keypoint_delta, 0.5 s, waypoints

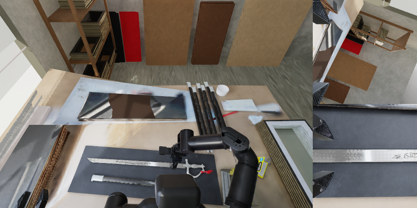R 112 1119 402, -14 99 2, 6 -1 100, 61. L -537 784 172, -1 0 100, 93 -37 1, 103. Camera 1185, 0 76 65, 100 0 0

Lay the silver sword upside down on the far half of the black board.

done
